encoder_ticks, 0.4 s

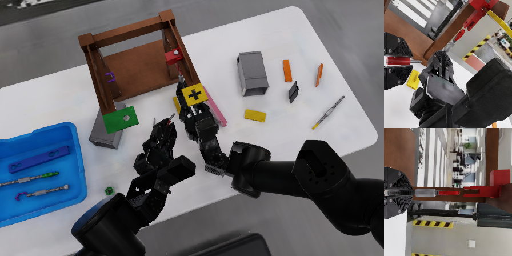R joints -47 -10 116 -40 -73 -53 -48, 604 -84 116, 100 4 -3, 4 -100 3, 8. L joints -28 36 -68 -108 7 32 19, 498 -4 131, 81 -44 -38, -58 -52 -62, 12. Camera 227 17 817, 33 -11 -94, -32 -95 0
1517,1940,3371,1594,1213,1445,1496,8,1731,2459,1277,823,2128,2411,2265,12

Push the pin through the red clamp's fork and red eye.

1517,1940,3371,1594,1213,1445,1496,0,1662,2463,1204,895,1985,2334,2270,0
